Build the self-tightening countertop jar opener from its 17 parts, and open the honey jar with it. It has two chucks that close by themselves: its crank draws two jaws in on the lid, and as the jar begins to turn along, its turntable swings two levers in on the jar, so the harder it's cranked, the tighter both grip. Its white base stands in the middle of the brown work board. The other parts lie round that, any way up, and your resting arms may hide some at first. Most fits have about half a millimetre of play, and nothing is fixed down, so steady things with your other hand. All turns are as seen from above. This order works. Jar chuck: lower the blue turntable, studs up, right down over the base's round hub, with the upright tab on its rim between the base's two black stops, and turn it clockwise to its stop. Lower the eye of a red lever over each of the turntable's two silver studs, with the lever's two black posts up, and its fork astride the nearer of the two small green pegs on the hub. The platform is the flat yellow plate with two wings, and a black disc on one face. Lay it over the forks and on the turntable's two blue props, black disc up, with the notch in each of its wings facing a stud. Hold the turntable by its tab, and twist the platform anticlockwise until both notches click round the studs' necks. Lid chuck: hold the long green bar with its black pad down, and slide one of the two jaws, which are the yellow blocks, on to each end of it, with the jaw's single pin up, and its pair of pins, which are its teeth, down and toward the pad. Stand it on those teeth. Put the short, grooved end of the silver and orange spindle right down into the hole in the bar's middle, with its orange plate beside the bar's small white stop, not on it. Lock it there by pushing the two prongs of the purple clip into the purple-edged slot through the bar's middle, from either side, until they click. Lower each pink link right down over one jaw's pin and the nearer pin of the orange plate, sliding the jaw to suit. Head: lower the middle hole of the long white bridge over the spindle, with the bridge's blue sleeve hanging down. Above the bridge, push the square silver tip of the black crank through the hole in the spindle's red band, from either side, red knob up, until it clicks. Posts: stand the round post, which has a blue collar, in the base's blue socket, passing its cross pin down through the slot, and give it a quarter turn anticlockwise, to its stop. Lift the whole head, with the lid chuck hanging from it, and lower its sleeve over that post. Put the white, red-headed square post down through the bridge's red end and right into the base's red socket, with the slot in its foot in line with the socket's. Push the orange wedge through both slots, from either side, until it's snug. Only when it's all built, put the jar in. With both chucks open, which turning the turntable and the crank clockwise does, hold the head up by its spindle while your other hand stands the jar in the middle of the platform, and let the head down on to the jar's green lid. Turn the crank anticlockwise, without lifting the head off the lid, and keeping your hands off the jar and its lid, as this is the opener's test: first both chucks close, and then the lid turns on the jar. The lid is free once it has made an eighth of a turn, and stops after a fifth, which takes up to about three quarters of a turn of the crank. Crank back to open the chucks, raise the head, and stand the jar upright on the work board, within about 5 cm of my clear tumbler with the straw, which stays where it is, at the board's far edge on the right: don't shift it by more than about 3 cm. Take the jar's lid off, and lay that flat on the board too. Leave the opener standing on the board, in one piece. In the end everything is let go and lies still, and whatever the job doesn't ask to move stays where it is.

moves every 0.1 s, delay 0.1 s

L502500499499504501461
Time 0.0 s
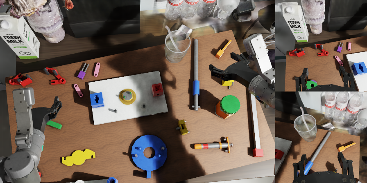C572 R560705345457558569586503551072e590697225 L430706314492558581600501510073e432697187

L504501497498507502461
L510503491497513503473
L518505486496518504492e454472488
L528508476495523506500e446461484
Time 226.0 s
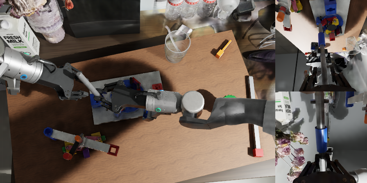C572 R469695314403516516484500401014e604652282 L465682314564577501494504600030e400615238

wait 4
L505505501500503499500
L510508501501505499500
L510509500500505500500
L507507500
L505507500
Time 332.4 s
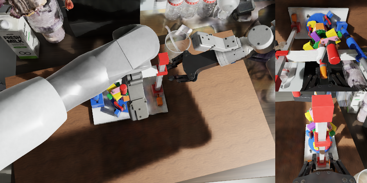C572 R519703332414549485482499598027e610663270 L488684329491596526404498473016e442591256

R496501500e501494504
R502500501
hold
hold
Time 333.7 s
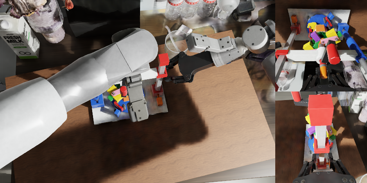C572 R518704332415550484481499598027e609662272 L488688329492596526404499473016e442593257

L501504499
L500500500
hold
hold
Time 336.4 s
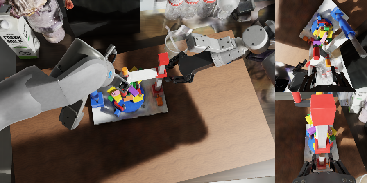C572 R518704332415550484481499598027e609662272 L486674316520595526424498565033e414600246

L502506489500524497500e491509497
L500508492500523499500
L500512495500515500500
L501513500500507500500e507488500
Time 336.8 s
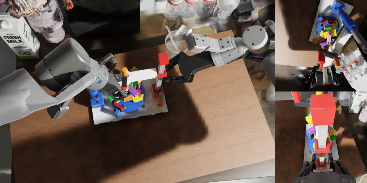C572 R518704332415550484481499598027e609662272 L487677313529594519448499585033e410606246

L501508500e507487500
L498501502
L500499502
hold
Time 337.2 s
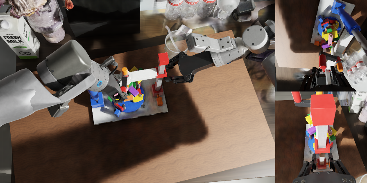C572 R518704332415550484481499598027e609662272 L487680313530594517452499588033e411604246

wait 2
R496502500 L501505501
R493504499499499501500 L503509501
R493504498 L502509499
R495504499e500494504 L502508499e507489500
R495503499e502492504 L502508500e508487500
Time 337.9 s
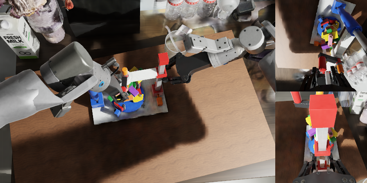C572 R515705332414549483481500598027e608663272 L488682313531594517452500588033e412604247

R498505500 L499507501
R497503500 L501506500
R495503499 L502506500
R494504499 L502507500e506494501
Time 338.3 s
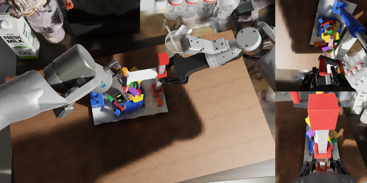C572 R514706332414549483481500598027e608661274 L488685314530594517452499588033e414601247

R494504498e500494504 L502506500e507492501
R497503498e501493504 L499502501500500501475
R501502500 L499500501500500500475
L500500501500500500485
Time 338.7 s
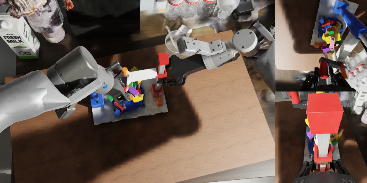C572 R512707331414549483480500598027e608660274 L489687314530594517452500588021e415600248

L499500500500500500490
L499500500500500500490
L500500500500500500490
R500500500500500500479
R500500500500500500479
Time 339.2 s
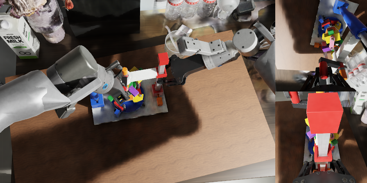C572 R512707331414549483480500598022e608660275 L489687314530594517452500588019e415600248

R500500500500500500488
R500500500500500500493
R500500500500500500493
R500500500500500500493
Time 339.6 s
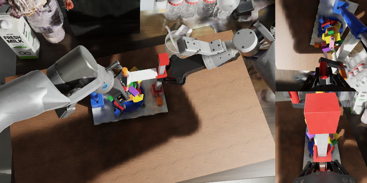C572 R512707331414549483481500598014e608660275 L489687314530594517452500588019e416600248

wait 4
L502500500
L505500500
L508500501
L509500501
L506500501e508493502
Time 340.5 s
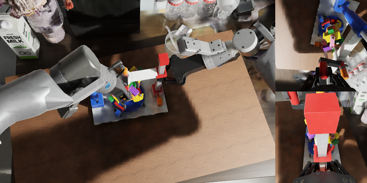C572 R512707331414549483481500598014e608660275 L491687314530594517452500588019e417600249

L505500501e509491502
L505501502
L507501503
L507500503
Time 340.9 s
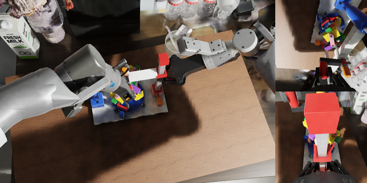C572 R512707331414549483481500598014e608660275 L493687315530594517452500588019e419598250

L504500502
L504501502
L506501503e509495503
L507501504e511494503
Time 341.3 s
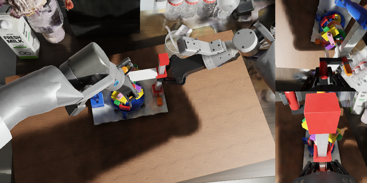C572 R512707331414549483481500598014e608660275 L495687316531594517452500588019e421598251

L505501504
L503501503
L503501503
L504501504
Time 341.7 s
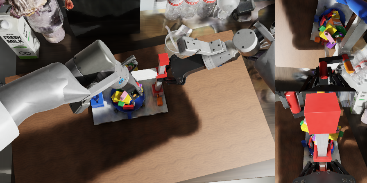C572 R512707331414549483481500598014e608660275 L497687317531594517452500588019e424597252

L505501504
L506501505
L505501505
L505501505
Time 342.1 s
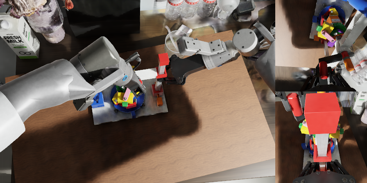C572 R512707331414549483481500598014e608660275 L500686319531594517452500588019e426597253

L505501505e510496503
L505501505e511496503
L503501506
L503501506
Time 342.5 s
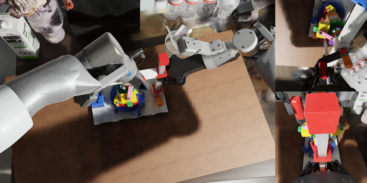C572 R512707331414549483481500598014e608660275 L501686321531594517452500588019e429596255

L503501507
L503501507
L503501507
L502501507
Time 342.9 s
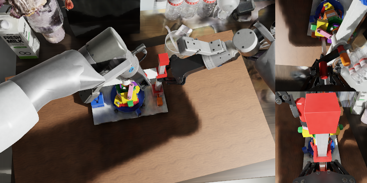C572 R512707331414549483481500598014e608660275 L503686323531594517452500588019e431597256

L502501507
L502502507
L501502505
L500501505
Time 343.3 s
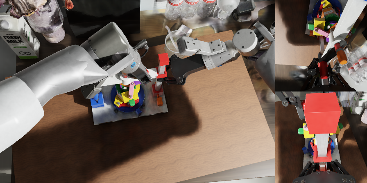C572 R512707331414549483481500598014e608660275 L503686326531594517452500588019e433597257

L500501506
L500502508
L500502508
L500502508
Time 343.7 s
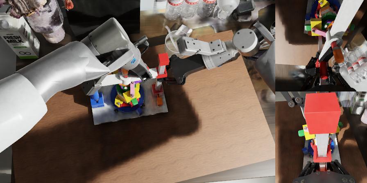C572 R512707331414549483481500598014e608660275 L504686328531594517452500588019e435598258

L499502508
L499501508
L499501508
L499502505
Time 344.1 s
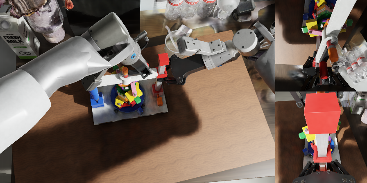C572 R512707331414549483481500598014e608660275 L503686331531594516452500588019e436599259

L498501506
L497501508
L496501510
L496501510e500508504
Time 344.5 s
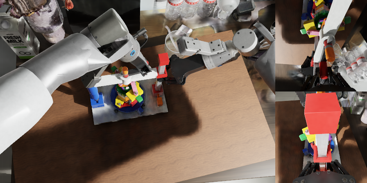C572 R512707331414549483481500598014e608660275 L503686333531594516452501588019e437599260

L496501509e499508503
L496501508
L495501509
L494501509
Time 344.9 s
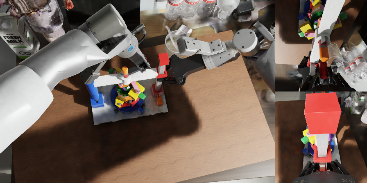C572 R512707331414549483481500598014e608660275 L502686335531594516452501588019e437601261

L495501507
L495501507
L494501507
L493501508
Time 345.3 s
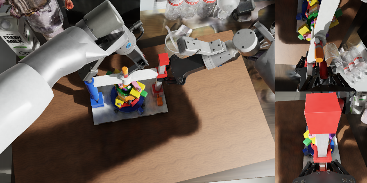C572 R512707331414549483481500598014e608660275 L501686337531594516452501588019e438602261

L492501509
L492501508e497507502
L491501508e496507502
L492501507
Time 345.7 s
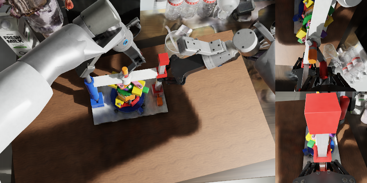C572 R512707331414549483481500598014e608660275 L499686339531594516453500588019e438603262

L491501507
L490501507
L489501507
L488501507
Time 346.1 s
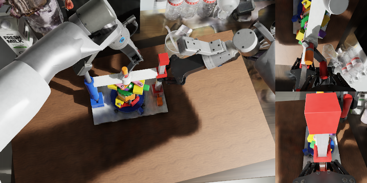C572 R512707331414549483481500598014e608660275 L497686340531594516453501588019e437604262

L487501507
L487501506
L487501505
L488501504
